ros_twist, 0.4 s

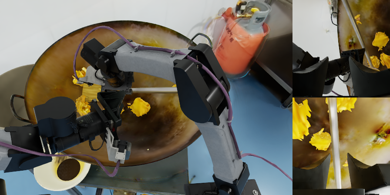R 372 -41 859, 48 -8 -87, 86 -14 49, 39. L 211 -17 976, 51 -84 -18, -8 16 -98, 47. Camera -142 -40 1418, 63 -8 -77, -8 -100 4

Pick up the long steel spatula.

right_twist: {linear: {x: 0.022, y: -0.002, z: -0.054}, angular: {x: 0.00, y: 0.01, z: 0.01}}
right_gripper: {position: 0.000}
left_twist: {linear: {x: 0.000, y: 0.000, z: 0.000}, angular: {x: 0.00, y: 0.00, z: 0.00}}
left_gripper: {position: 0.047}
